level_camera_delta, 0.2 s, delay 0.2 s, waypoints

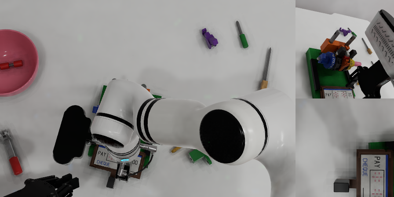R -39 983 176, 1 100 -1, 22 1 97, 46. L -136 864 119, 73 53 43, 68 -60 -42, 15. Camera 1035, 0 95 30, 100 0 0

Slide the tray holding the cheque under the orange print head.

R528432518508487517498 L500500500500500500499
